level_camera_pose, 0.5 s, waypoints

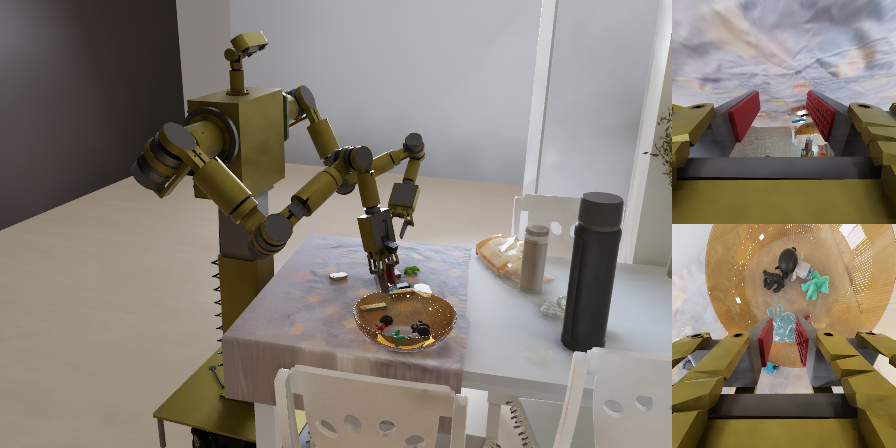R 140 747 1571, 21 96 -16, -63 1 -77, 23. L 200 807 2111, -29 64 -71, 92 -1 -39, 52. Camera 871, 0 34 94, 100 0 0
R535687643521596484437501423023 L550702778471564429592499461052

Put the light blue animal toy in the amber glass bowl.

R526697624529593477449495414000
